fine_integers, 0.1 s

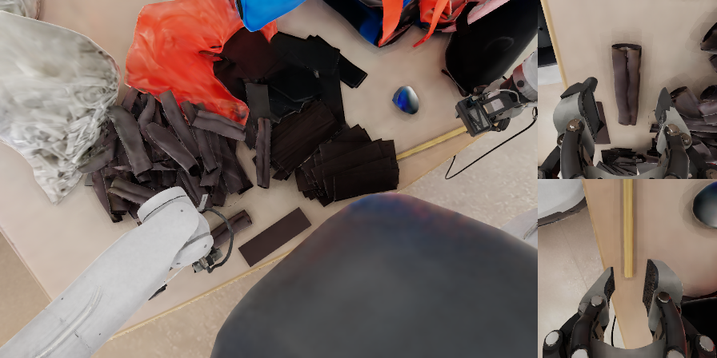R 189 -526 52, 12 41 -90, 96 -28 0, 31. L 347 58 53, 1 1 -100, 100 -9 1, 58. Camera 184 15 989, 18 -15 -97, -64 -77 0
18878,-52561,5186,-22643,-16969,-5183,3126,34731,5783,5345,-23203,-21133,-199,5776

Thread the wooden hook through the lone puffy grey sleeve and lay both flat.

18921,-52342,4093,-22673,-16988,-5054,2972,34598,5689,4638,-23165,-21200,-99,5780
